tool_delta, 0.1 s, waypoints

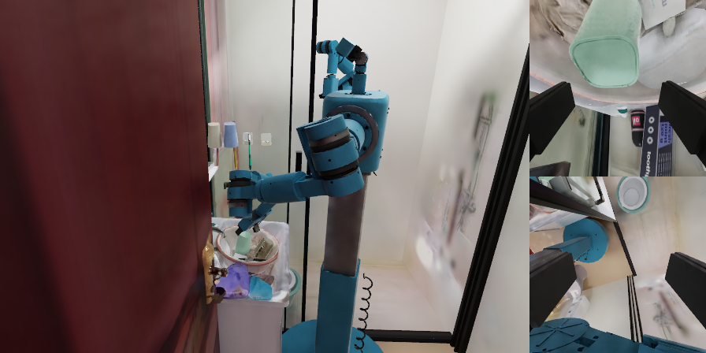R 322 236 1615, -2 100 -4, 40 5 92, 72. L -98 744 1318, -50 77 40, -62 1 -78, 72. Camera 795, 0 34 94, 100 0 0

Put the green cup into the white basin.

R500500500500500500500 L458504483500500500499
